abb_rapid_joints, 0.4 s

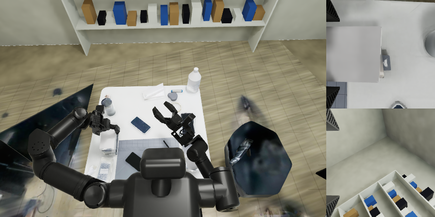R joints -1 -17 21 -126 -51 11 4, 498 19 336, 72 64 26, 67 -55 -50, 108. L joints 75 112 64 -92 148 56 51, 434 348 83, 5 1 -100, 4 -100 0, 108. Camera -138 -15 1227, 56 0 -83, -2 -100 -2
T_ROB_R: MoveAbsJ [-0.7,-16.8,21.0,-125.6,-50.7,11.2,3.6], vmax, fine, tool0;
T_ROB_R: g_MoveTo 107.8;
T_ROB_L: MoveAbsJ [74.8,112.4,63.7,-92.4,147.6,55.7,51.4], vmax, fine, tool0;
T_ROB_L: g_MoveTo 107.8;

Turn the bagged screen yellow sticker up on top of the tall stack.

T_ROB_L: MoveAbsJ [75.0,112.4,63.7,-92.4,147.4,55.5,51.2], vmax, fine, tool0;
T_ROB_L: g_MoveTo 61.7;
